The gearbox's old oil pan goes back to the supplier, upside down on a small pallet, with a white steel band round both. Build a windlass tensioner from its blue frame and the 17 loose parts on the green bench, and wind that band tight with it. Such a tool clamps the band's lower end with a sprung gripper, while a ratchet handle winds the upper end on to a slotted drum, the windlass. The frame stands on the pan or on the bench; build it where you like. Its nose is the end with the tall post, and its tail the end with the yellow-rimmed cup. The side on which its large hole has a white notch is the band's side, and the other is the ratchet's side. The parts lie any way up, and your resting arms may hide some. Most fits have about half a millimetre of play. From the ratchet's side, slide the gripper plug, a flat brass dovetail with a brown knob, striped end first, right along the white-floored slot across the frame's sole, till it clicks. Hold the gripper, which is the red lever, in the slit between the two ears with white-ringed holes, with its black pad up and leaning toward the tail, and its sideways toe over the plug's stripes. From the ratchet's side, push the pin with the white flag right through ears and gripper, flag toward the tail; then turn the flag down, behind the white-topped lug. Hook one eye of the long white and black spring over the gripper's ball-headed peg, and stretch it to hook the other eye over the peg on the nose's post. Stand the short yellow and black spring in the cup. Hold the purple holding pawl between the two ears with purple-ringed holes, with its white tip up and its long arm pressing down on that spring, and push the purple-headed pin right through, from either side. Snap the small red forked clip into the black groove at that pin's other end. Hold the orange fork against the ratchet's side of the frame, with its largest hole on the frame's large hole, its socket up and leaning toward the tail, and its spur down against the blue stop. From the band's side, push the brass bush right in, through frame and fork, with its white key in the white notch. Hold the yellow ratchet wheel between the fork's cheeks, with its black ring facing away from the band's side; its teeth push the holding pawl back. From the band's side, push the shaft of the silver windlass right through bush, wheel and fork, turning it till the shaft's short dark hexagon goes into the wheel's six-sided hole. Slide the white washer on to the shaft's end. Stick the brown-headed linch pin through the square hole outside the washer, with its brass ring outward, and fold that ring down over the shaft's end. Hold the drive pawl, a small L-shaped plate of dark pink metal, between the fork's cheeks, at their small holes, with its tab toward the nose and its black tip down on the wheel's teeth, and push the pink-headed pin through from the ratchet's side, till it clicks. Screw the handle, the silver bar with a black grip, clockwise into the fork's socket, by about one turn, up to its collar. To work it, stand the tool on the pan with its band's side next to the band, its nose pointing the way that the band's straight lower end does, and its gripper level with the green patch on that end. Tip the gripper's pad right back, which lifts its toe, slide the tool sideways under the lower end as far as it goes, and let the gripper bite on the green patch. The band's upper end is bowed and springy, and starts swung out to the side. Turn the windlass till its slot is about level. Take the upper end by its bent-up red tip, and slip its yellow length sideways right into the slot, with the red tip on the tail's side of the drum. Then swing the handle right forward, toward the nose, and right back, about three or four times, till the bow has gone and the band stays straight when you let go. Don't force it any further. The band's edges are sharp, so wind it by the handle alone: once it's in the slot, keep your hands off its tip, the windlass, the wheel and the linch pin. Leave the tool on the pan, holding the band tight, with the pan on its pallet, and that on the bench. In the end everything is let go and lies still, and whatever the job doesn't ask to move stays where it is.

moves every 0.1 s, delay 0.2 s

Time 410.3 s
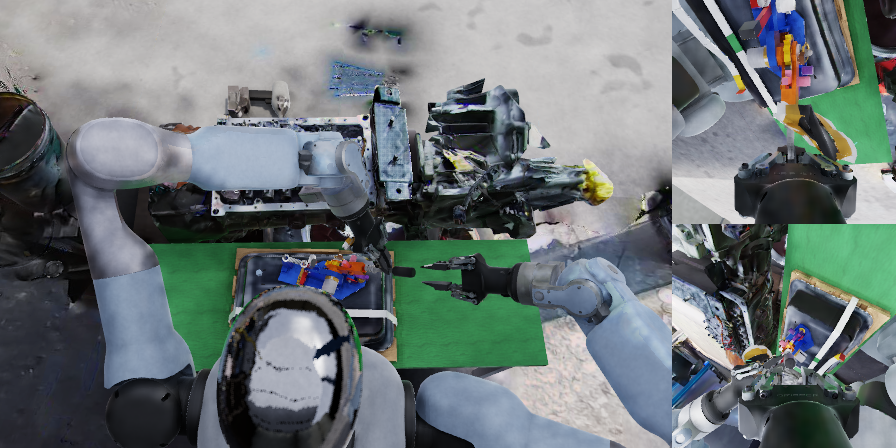C567 R544743327422558525511552415028e618658228 L529756331544579457545523587011e420654340

L497502501e494509503
L497503500e493510503
L498501499
L497502499
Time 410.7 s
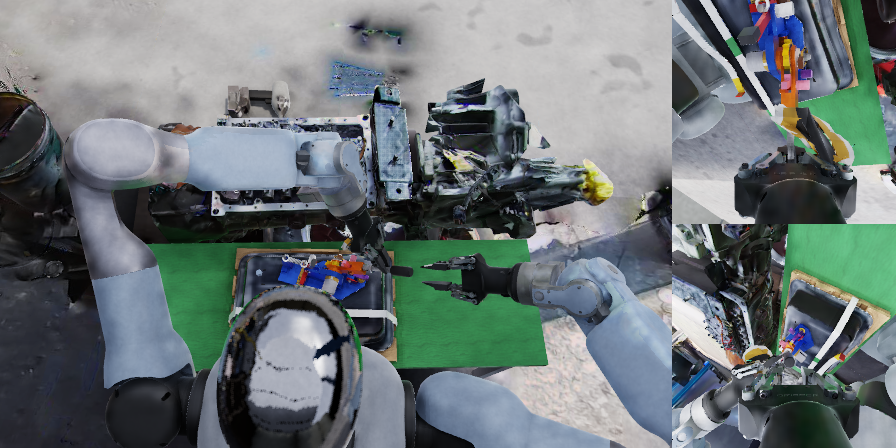C567 R544743327422558525511552415028e618658228 L529757331544579457544522587011e419655340

L497502500
L496503500
L500500500
hold
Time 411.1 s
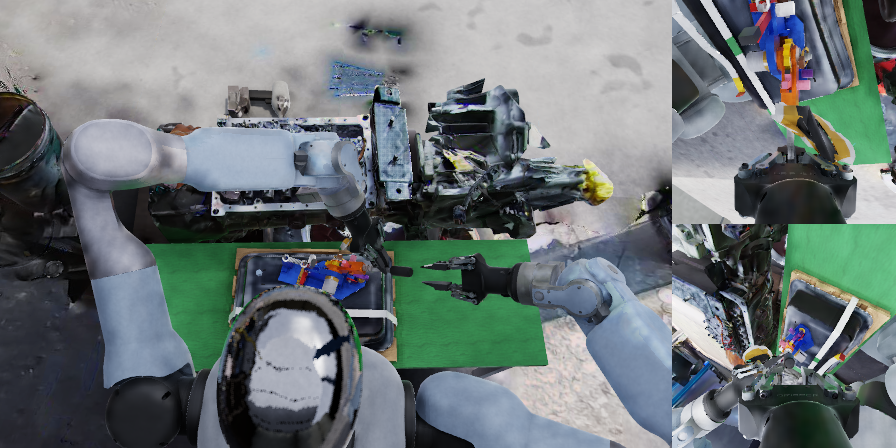C567 R544743327422558525511552415028e618658228 L528756331544579457545522587011e418656340

hold
hold
hold
hold
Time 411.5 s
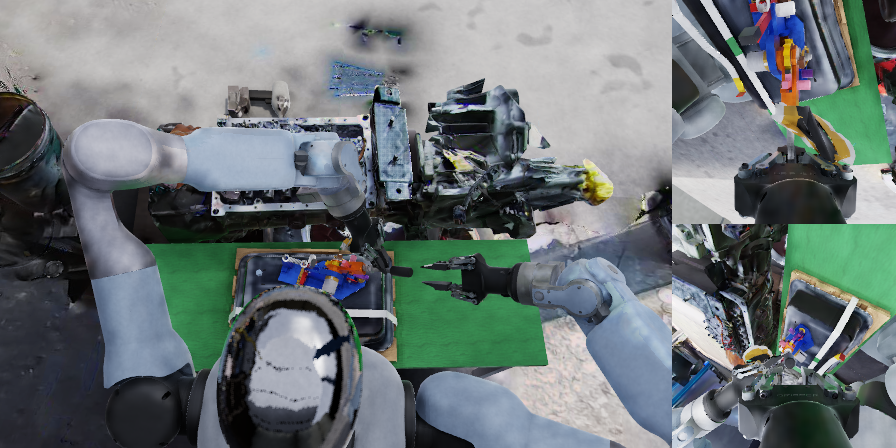C567 R544743327422558525511552415028e618658228 L528757331544579457545523587011e418657340

L500501499
L499501499
hold
L499501499
L499501499e495509503
Le494510503
L500499498
L499499499
hold
L499501500
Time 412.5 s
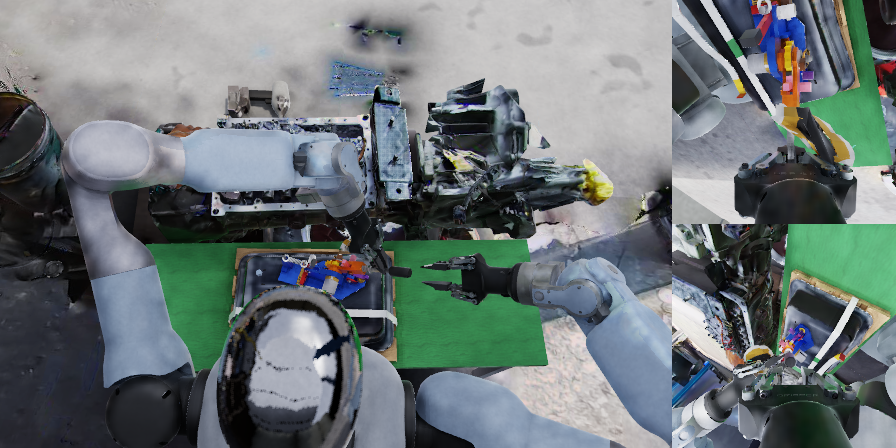C567 R544743327422558525511552415028e618658228 L528757331544579457544523587011e417659341

L499501500
L498502500
L497502501e495508502
L497502501e494509502
L499501500
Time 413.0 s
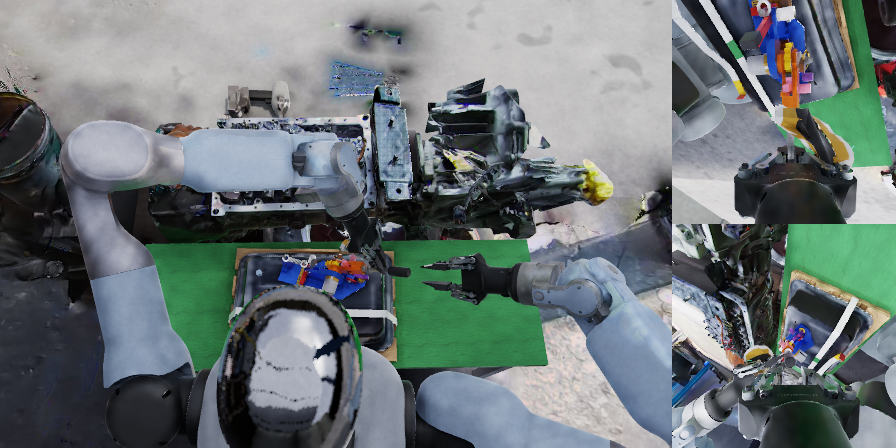C567 R544743327422558525511552415028e618658228 L527758332543579457545523587011e416659341

L499501500
L498501500
L498501500
L497501500
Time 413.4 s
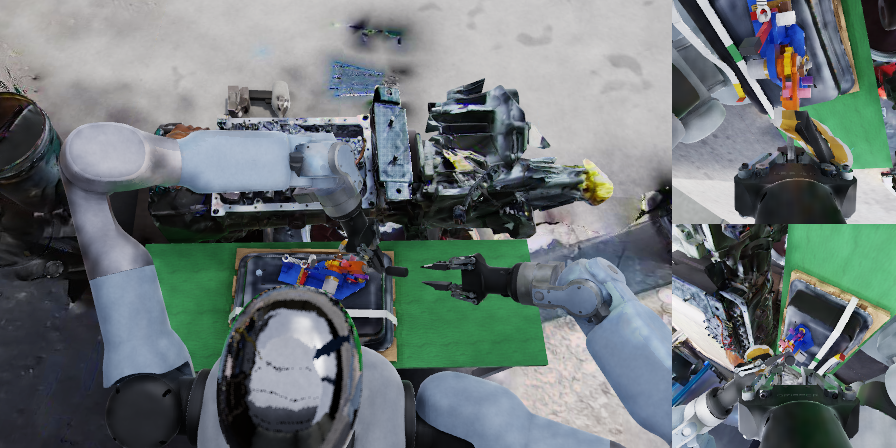C567 R544743327422558525511552415028e618658228 L526758332544579457544523587011e415661341

L497502500
L498502500
L498502499
L498502499
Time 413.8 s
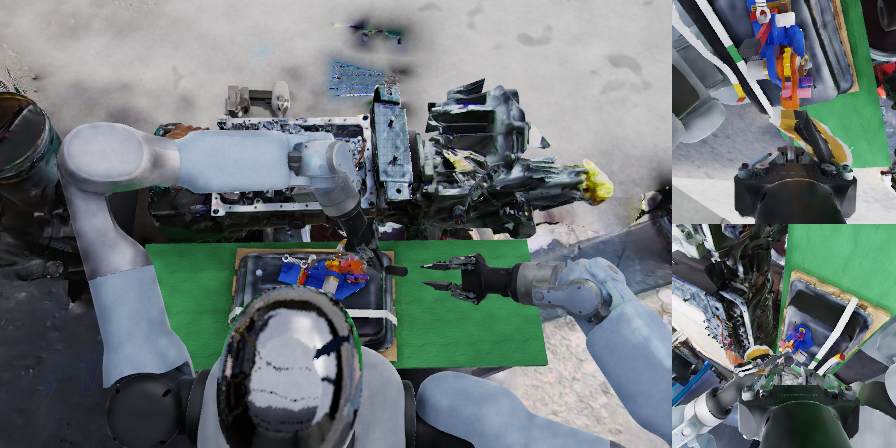C567 R544743327422558525511552415028e619659229 L526758332544579457545522587011e414661341

L498502500
L498502500
L498502500
L498502500
L498502500
L498502500
L498502500
L499502500
R494505503 L499502500
R487509506 L499502500
R483510506499499500500 L498502500
R485509505e510519509 L498502500
R490506503e507515505 L499502500
R491504502 L499502500
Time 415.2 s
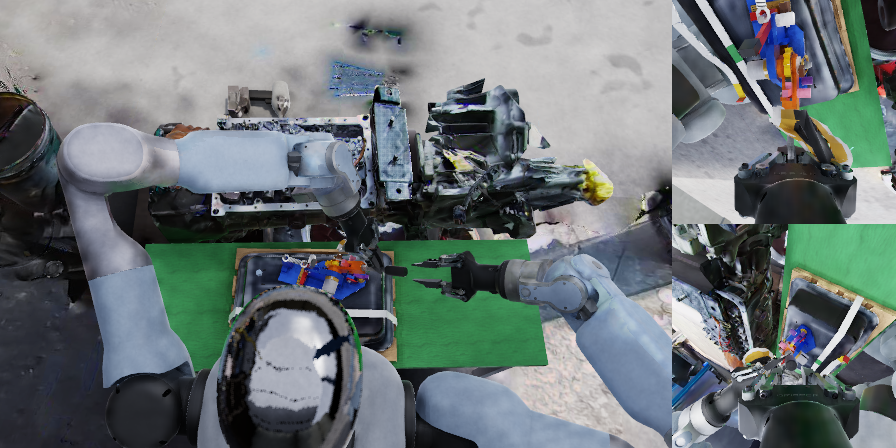C567 R539747330423558525511551415028e621663232 L526758332544579457545522587011e414661341

R493505502 L499502500
R493505502 L499502500
R494504502 L499502500
R496503501 L499502500
